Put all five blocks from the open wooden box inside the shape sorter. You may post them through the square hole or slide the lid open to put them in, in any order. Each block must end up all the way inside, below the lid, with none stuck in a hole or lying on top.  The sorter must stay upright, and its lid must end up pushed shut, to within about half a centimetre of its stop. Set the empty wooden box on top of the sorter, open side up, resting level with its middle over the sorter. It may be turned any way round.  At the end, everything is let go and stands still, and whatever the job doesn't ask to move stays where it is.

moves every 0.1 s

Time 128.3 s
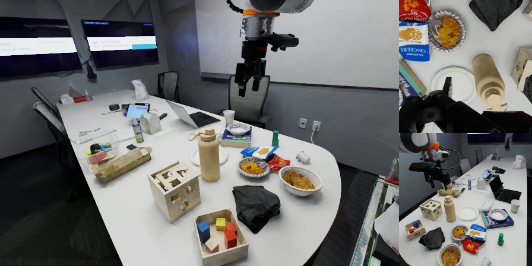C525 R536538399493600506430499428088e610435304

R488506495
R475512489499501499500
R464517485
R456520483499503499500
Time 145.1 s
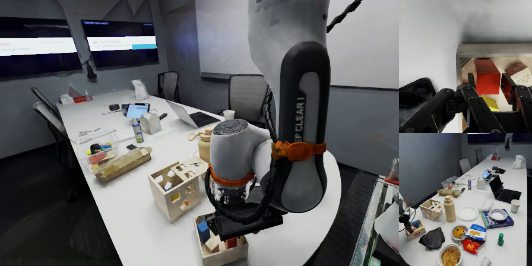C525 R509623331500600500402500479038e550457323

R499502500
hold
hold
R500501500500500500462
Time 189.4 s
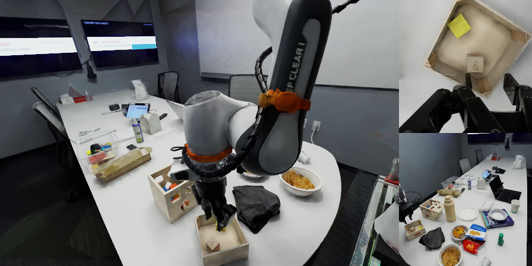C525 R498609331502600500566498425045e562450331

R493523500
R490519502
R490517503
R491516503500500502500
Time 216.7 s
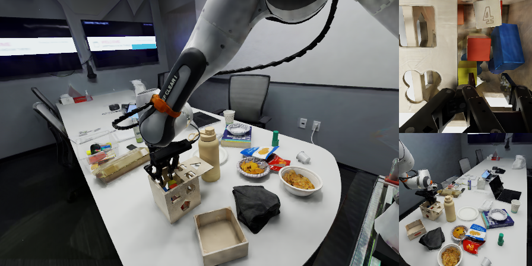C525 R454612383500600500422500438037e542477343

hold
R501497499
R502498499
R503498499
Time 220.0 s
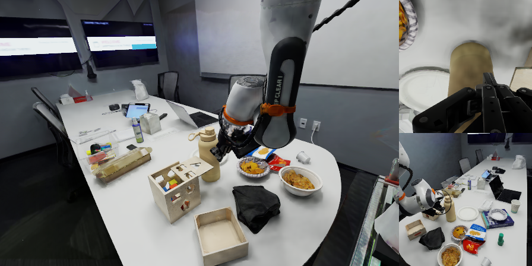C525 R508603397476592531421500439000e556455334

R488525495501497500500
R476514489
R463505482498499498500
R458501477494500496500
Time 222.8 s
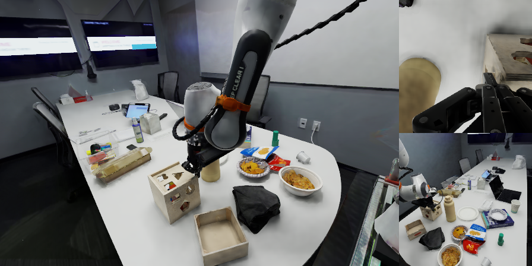C525 R485607382489599513422500437000e557457339

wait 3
R502501500
R502501500
R502501500
R502501500
R502501500
R505492502498501498500
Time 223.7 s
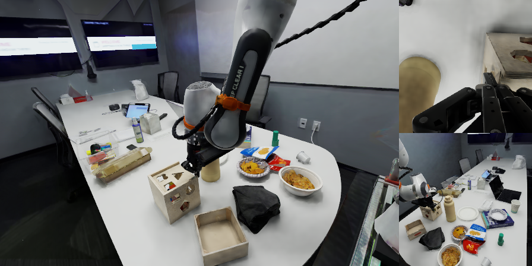C525 R485607382489599513422500437000e558457339

R508482504495501497500
R508470504491500493500
R505461505487500490500
R501461491490503492534
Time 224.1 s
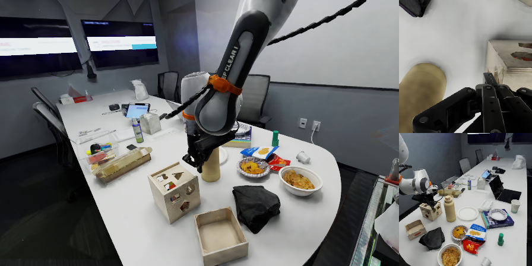C525 R488600382497600504421500439002e563454340

R497465477493506495534
R497474466497508498531
R499484457498509498522
R502491453500511499513
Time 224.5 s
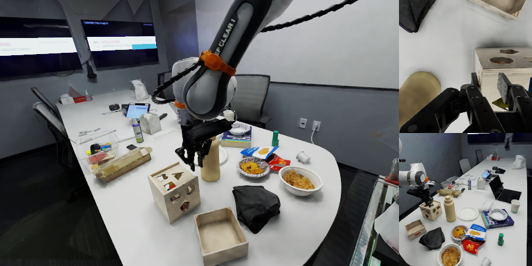C525 R486592373500600499418499443033e566450336

R504494450500513499500
R504496462501511500500
R503497463501511500500
R502499463502512501500
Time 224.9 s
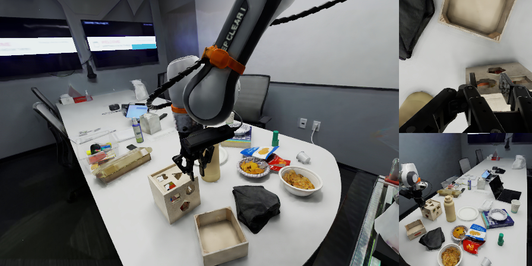C525 R487591361501600498414500449035e567447331

R500501457502513501500
R499501465502511502500
R497508466502511503500
R497514467502512503500
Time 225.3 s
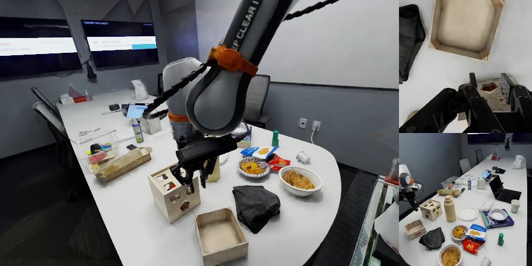C525 R487592349502600498410502457035e567446327

R497520465502513503500
R496518473502510502500
R494528479502509502500
R492536486502509502500
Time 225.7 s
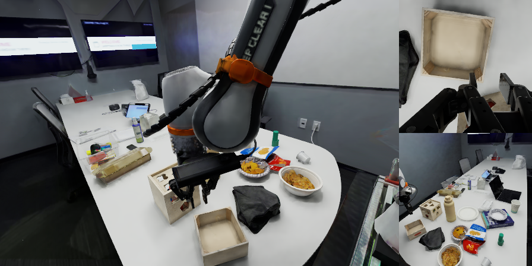C525 R488597338502600498406501467035e564447324

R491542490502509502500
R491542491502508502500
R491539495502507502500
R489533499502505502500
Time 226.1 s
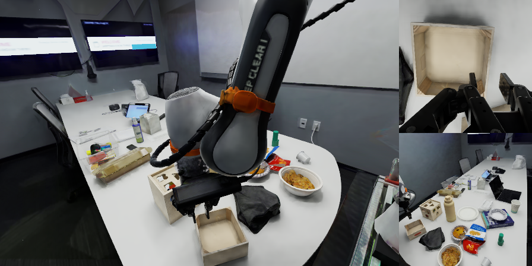C525 R489607334502600498404501473035e558451325

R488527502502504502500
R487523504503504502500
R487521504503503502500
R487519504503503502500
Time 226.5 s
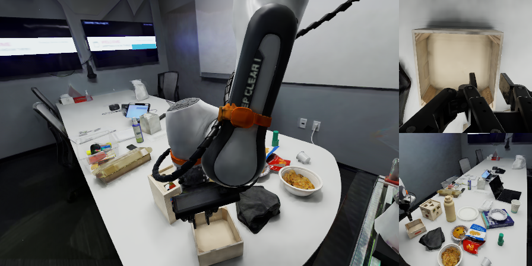C525 R488611334502600498403502475035e554454326

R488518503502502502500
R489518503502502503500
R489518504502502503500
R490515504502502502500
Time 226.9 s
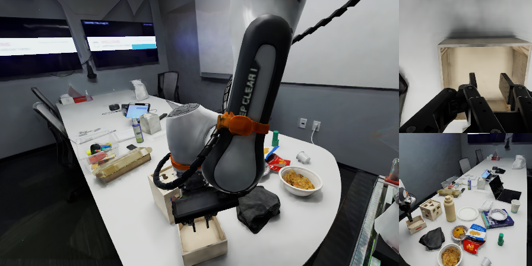C525 R488614333502600498403501477035e552456326

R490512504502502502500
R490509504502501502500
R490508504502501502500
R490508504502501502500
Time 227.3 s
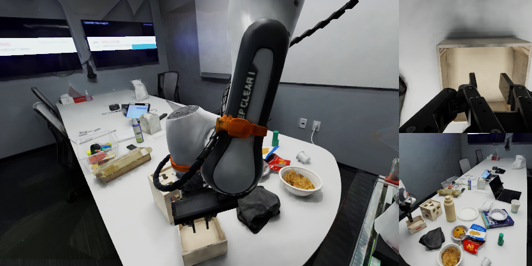C525 R487615334502600498403501477035e551457326

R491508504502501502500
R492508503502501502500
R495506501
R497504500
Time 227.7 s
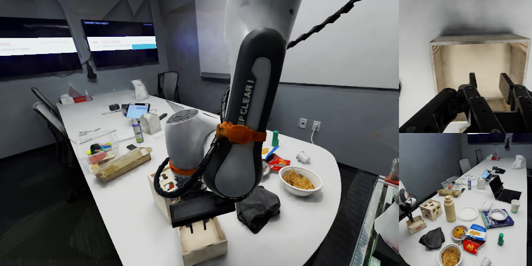C525 R485617334500600500402500478035e549458326

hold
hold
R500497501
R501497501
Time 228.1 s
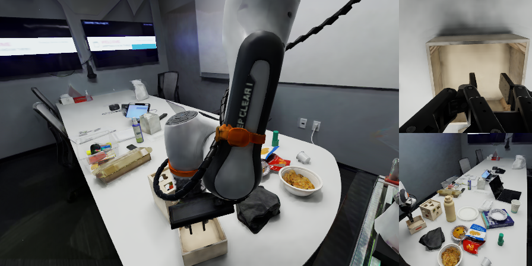C525 R485618334500600500402500478035e549459326

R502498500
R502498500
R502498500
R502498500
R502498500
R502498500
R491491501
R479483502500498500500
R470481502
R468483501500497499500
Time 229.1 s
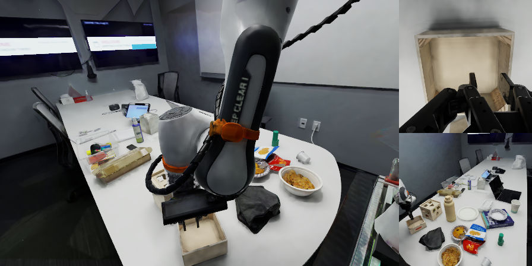C525 R479614335498600501403498478035e549458326

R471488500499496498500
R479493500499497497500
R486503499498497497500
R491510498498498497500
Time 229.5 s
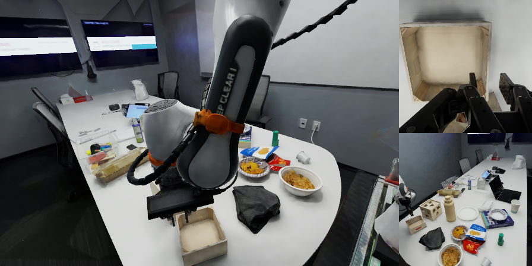C525 R473610336498600502403498476035e549458326

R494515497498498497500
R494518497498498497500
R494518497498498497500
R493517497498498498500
